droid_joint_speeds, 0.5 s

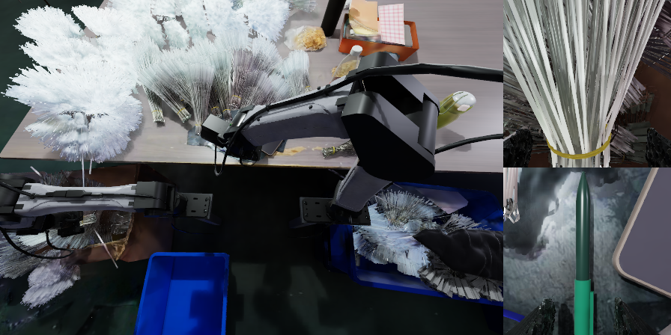R joints 67 104 62 -40 24 74, 196 35 27, 42 -4 -91, -16 -99 -3, 40. L joints 98 157 96 -13 9 -10, -44 747 -200, 13 29 -95, 95 26 20, 74. Camera -87 0 553, 38 3 -92, 4 -100 -2

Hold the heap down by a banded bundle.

[-0.02, -0.18, 0.31, -0.48, 0.00, -0.02, 0.57, 0.02, -0.17, -0.14, -0.03, 0.00, 0.01, 0.20]
